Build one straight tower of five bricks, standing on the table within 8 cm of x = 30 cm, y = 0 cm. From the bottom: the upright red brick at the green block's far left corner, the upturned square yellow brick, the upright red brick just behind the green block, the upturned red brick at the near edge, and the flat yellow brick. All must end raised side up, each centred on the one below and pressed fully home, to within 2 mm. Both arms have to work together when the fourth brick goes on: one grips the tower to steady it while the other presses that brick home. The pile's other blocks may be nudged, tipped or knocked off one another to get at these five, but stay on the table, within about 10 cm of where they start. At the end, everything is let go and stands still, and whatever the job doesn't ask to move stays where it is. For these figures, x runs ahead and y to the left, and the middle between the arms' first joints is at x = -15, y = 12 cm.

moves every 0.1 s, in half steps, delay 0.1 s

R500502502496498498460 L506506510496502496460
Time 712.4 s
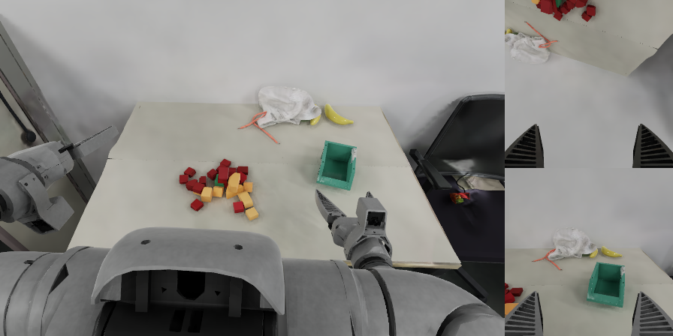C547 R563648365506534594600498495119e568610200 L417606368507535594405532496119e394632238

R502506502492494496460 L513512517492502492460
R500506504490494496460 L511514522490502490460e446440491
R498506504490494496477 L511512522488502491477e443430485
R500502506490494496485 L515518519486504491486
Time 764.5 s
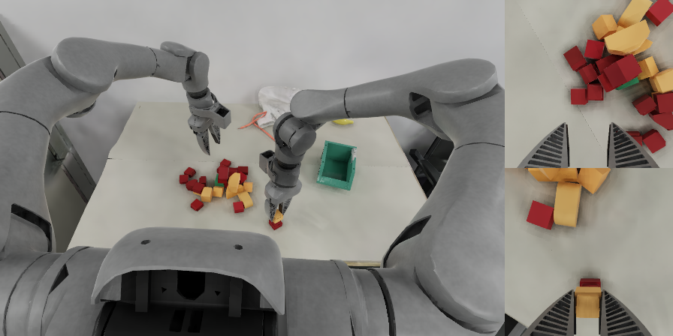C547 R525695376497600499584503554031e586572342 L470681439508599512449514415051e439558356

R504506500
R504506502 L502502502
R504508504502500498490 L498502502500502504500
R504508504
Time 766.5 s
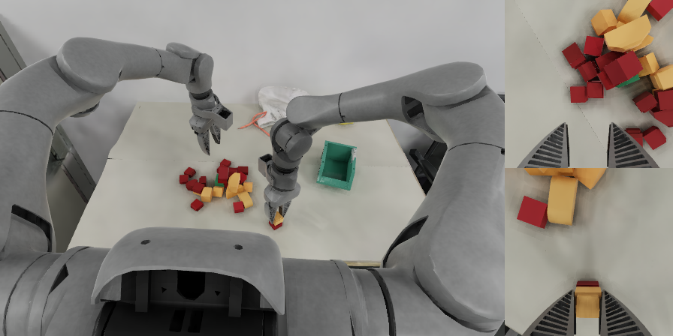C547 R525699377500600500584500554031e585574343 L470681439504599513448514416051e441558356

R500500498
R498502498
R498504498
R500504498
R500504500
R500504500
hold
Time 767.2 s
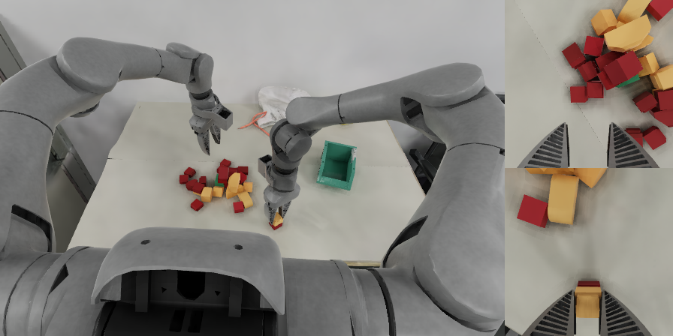C547 R525699376500600499584500554031e585574343 L470681439504599513448514416051e441558356

R502502500
R502504500
hold
R500504500
hold
R500504500
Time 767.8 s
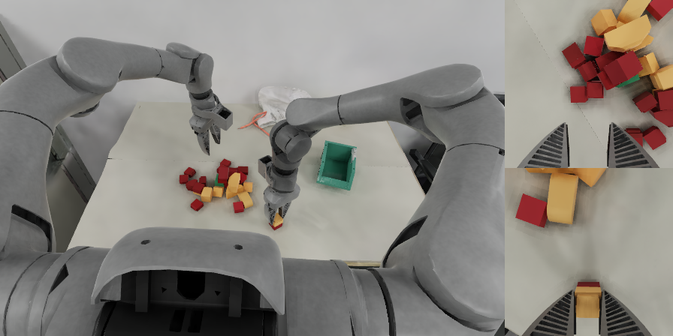C547 R525700376500600499584500554031e585575343 L470681439504599513448514416051e441558356

R500504500
R500504500
R500504502
hold
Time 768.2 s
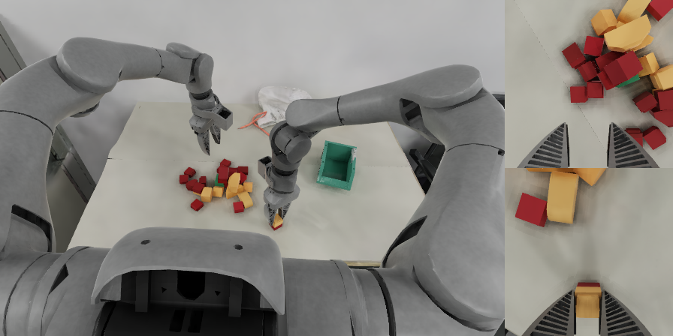C547 R525701376500600499584501554031e585575343 L470681439504599513448514416051e441558356

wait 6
R502504500
R502504500
R502504500
R502506500
R502506500
R502506500
R502504500500500500521
R502500500500500500521
R502500500500500500520
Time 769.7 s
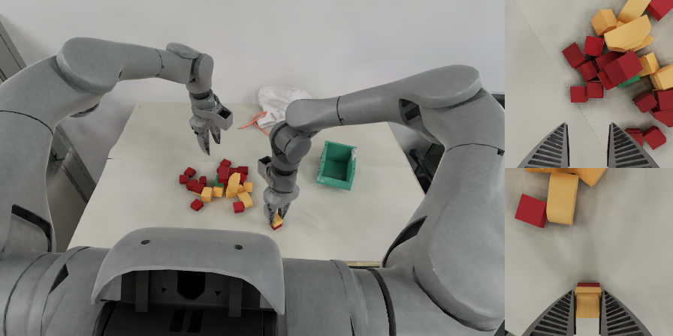C547 R525701377500600499584501554032e584575343 L470681439504599513448514416051e441558356

hold
R500476500
R500454500
R522426499
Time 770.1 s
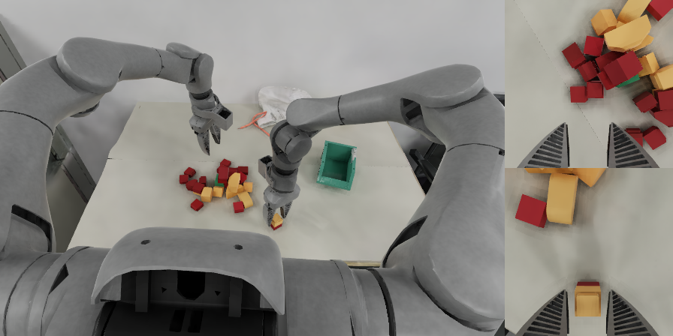C547 R525699376500600499585501553051e586574342 L470681439504599513448514416051e441558356

R544410498502496500500
R560424499502494500500e550472464
R566448497500494500500e550490462
R566462497500494500500
